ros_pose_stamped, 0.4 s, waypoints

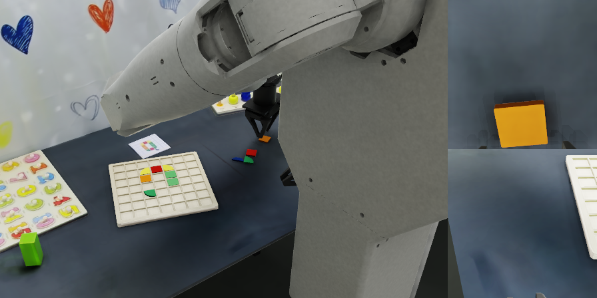R 190 -5 118, 38 86 -33, 91 -41 -1, 10. L 448 -181 29, 0 -1 -100, -28 96 -1, 34. Camera -370 612 779, 63 -51 -58, -63 -78 0
right_pose: {position: {x: 0.1900, y: -0.0047, z: 0.1182}, orientation: {x: -0.687, y: -0.442, z: -0.482, w: 0.317}}
right_gripper: {position: 0.0104}
left_pose: {position: {x: 0.4482, y: -0.1808, z: 0.0291}, orientation: {x: -0.143, y: 0.990, z: -0.004, w: 0.001}}
left_gripper: {position: 0.0343}

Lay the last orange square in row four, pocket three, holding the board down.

right_pose: {position: {x: 0.1900, y: -0.0050, z: 0.1182}, orientation: {x: -0.687, y: -0.442, z: -0.482, w: 0.317}}
left_pose: {position: {x: 0.4496, y: -0.1833, z: 0.0215}, orientation: {x: -0.203, y: 0.979, z: -0.004, w: 0.002}}
left_gripper: {position: 0.0355}
